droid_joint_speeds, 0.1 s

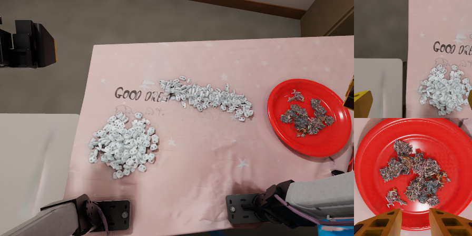R joints -37 101 88 -76 7 86, 251 -443 156, -5 -12 -99, -84 54 -2, 27. L joints 12 79 98 -83 6 11, 280 272 306, 44 -2 -90, -1 -100 2, 94. Camera 61 25 570, 35 -5 -94, -5 -100 4

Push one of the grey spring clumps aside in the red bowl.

[-0.05, 0.06, 0.02, 0.01, 0.00, 0.11, 0.76, 0.00, 0.00, 0.00, 0.00, 0.00, 0.00, 0.00]
